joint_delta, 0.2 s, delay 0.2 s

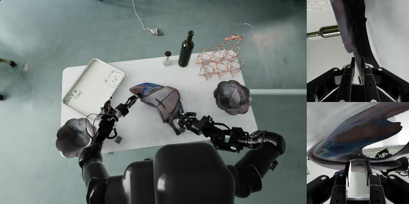R joints 37 -40 -7 97 -120 -24 -15, 329 -103 81, 62 67 -41, -70 71 10, 27. L joints -28 11 -45 -40 70 -26 -34, 477 120 76, 67 -71 -19, -3 23 -97, 14. Camera 74 49 1166, 31 -1 -95, -8 -100 -1

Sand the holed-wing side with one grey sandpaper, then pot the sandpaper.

R483503514487535484485473 L501499506507505499502486
